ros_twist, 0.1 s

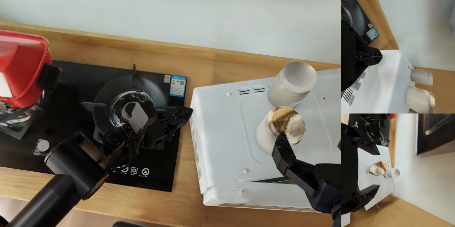R 371 -221 385, 79 14 -60, 16 -99 -1, 103. L 459 12 140, 67 -63 -40, -68 -73 0, 0. Camera 158 -10 890, 36 8 -93, 23 -97 0

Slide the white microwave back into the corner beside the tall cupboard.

right_twist: {linear: {x: 0.000, y: 0.000, z: 0.000}, angular: {x: 0.00, y: 0.00, z: 0.00}}
right_gripper: {position: 0.103}
left_twist: {linear: {x: 0.011, y: -0.016, z: 0.005}, angular: {x: 0.02, y: 0.04, z: 0.00}}
left_gripper: {position: 0.000}
